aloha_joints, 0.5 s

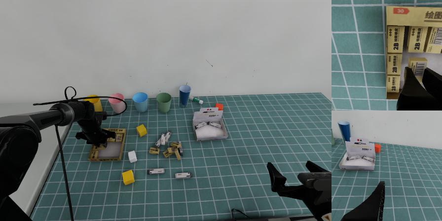R joints -5 1 0 -1 23 -7, 177 -318 177, 93 -10 -35, -5 -99 15, 100. L joints 0 107 -65 1 48 -1, 345 303 38, 3 -1 -100, -1 -100 1, 20. Camera 25 49 603, 66 -3 -75, -3 -100 1
[0.003, 1.874, -1.129, 0.016, 0.833, -0.011, 0.20, -0.083, 0.011, 0.008, -0.018, 0.395, -0.122, 1.00]

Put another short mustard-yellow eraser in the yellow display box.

[0.009, 1.900, -1.091, -0.001, 0.747, -0.007, 0.14, -0.083, 0.011, 0.008, -0.018, 0.395, -0.122, 1.00]
